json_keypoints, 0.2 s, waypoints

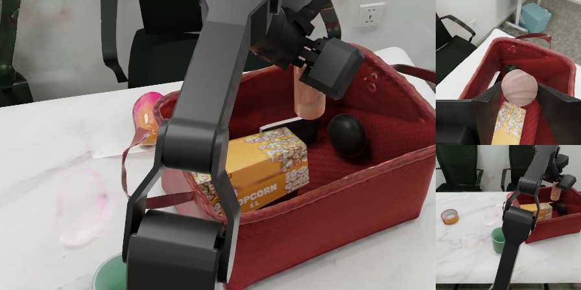R 347 -428 258, 16 -68 -72, -97 -25 2, 39. Camera -120 -7 720, 61 -37 -71, -52 -85 0
{"arm": {"points": [328.5, -346.3, 343.6, 375.5, -420.8, 257.1, 318.8, -435.2, 258.5]}}

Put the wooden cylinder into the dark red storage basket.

{"arm": {"points": [329.5, -404.3, 260.3, 350.4, -476.3, 166.0, 330.7, -479.7, 166.4]}}
